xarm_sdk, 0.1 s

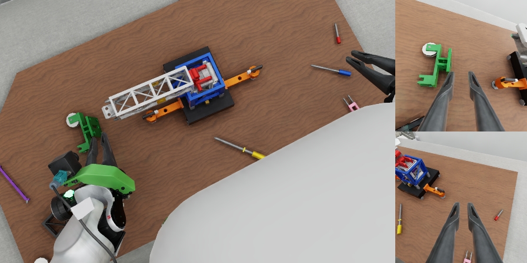R 246 -258 171, 84 36 -41, 37 -93 -6, 10. L 324 135 75, 86 -26 -44, -9 -93 36, 17. Camera 151 45 817, 15 -8 -99, -45 -89 0
right.set_servo_cartesian([246.4, -258.0, 170.6, -171.5, -65.6, 14.2])
right.set_gripper_position(213)
left.set_servo_cartesian([323.8, 135.0, 74.9, 140.9, -55.0, 28.0])
left.set_gripper_position(358)

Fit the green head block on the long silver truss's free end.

right.set_servo_cartesian([246.1, -262.8, 171.6, -173.0, -66.4, 16.0])
right.set_gripper_position(211)
left.set_servo_cartesian([327.9, 137.4, 72.2, 142.1, -55.3, 26.6])
left.set_gripper_position(359)
